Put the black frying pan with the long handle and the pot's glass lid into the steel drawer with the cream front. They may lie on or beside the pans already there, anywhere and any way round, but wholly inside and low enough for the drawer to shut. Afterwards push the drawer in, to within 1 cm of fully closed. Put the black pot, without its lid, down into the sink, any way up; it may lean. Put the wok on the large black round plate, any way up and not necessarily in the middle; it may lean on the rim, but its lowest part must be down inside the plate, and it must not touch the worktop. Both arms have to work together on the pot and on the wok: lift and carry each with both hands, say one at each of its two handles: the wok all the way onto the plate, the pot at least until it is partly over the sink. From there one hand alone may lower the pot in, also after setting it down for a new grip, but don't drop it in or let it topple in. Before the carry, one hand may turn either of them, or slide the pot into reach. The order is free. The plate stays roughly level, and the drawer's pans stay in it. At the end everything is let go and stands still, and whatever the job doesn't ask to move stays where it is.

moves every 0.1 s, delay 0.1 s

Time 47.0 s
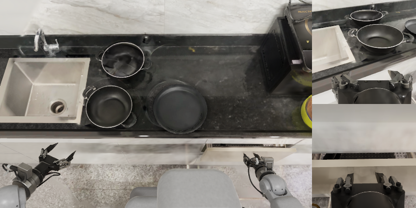C565 R618833336501577564600499499051e632734207 L399757324531558575592499462088e401721180

R501500516e510495521
R501499514e511491520
R502498509
R502498505
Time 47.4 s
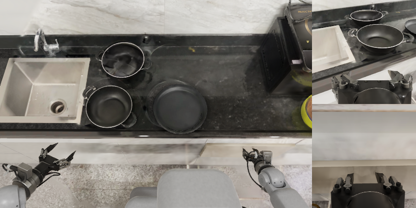C565 R618833341501577563600499499051e635734213 L399757324531558575592499462088e401721180

R502499502
R502499502
R501499502
R501499502
R501498502
R501498502
R501499502
R501499502
R501499501
hold
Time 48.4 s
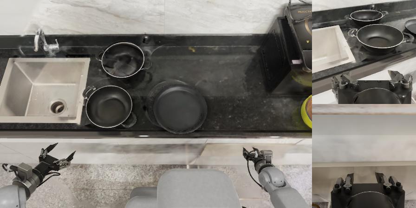C565 R618833341501577564600499499051e635734213 L399757324531558575592499462088e401721180

hold
R500486490
R500472479
R494459471 Le498479498
R490451468499499502500e493462464 Le497473498
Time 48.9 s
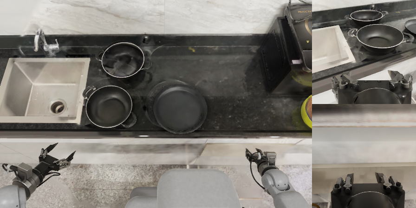C565 R619822335502577564600499498051e634727206 L399757324532557576593499462088e401720180

R482442478499497503500e495458473 L500502498
R476440485498496504500
R472438491499496504500 Le498478500
R472437492499496504500e495470487 Le497473499
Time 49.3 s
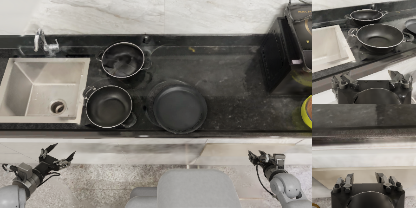C565 R611797329496577563600504501051e630715195 L399757324531557576593499462088e400715180

R466439496499495505500e502464497 L500502499
R463444497498494504500
R454452502499495504500
R447461506499495504500 Le498479501
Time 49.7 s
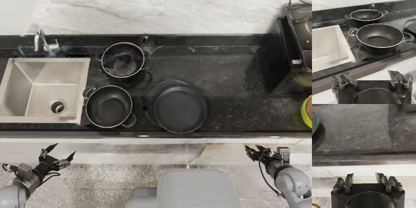C565 R597773330487577563599513506051e632704198 L399757323531558575592499462088e400710180

R438473510498494504500e522478544 Le498479501
R437481514498494504500e526485559 L500502499
R433492516498494504500
R434497518499495504500
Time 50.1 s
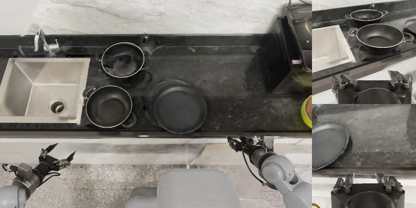C565 R572763338478576561597519512051e641700220 L399758323531558575592499462088e399706180

R432499518498494504500
R433499519498495504500
R434499521499496505500
R435499521499495504500
